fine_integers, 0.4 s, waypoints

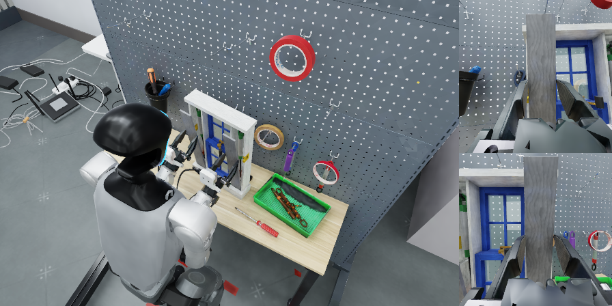R 299 -53 246, 90 -10 43, -11 -99 0, 45. L 318 116 249, 83 -10 55, -10 -99 -2, 45. Camera -223 -360 1014, 55 32 -77, 51 -86 0
29937,-5311,24556,16213,-878,25779,4456,31776,11632,24896,14455,-972,26937,4461

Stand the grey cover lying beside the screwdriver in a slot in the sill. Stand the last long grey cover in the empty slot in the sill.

29936,-5312,24556,16215,-877,25794,5772,31663,11637,25072,14311,-993,27011,5830
